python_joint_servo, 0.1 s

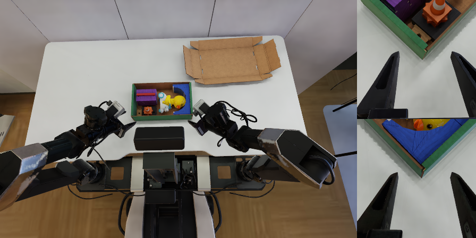R joints 47 87 -21 -24 1 0, 209 -108 66, 51 53 -67, 72 -69 0, 62. L joints -36 76 -16 -19 -7 5, 204 163 70, 54 -52 -67, -70 -72 0, 61. Camera -48 -36 820, 31 0 -95, -1 -100 0
right.servo_j([0.815, 1.516, -0.359, -0.422, 0.016, 0.006])
right.gripper.move(0.062)
left.servo_j([-0.625, 1.318, -0.273, -0.324, -0.116, 0.093])
left.gripper.move(0.061)

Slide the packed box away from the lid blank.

left.servo_j([-0.634, 1.325, -0.259, -0.341, -0.106, 0.087])
left.gripper.move(0.062)
